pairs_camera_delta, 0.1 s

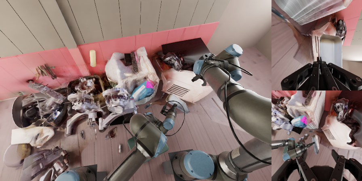R 442 -89 944, -24 37 90, 80 -44 40, 88. L 365 140 1226, 38 -40 84, 27 -81 -51, 3. Camera 1387, 0 -53 -85

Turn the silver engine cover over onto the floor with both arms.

R: rotation rx=+0.0 ry=+0.0 rz=+0.0 | L: position x=-6 y=+45 z=+53 rotation rx=-10.1 ry=-7.6 rz=+2.6 grip=-3
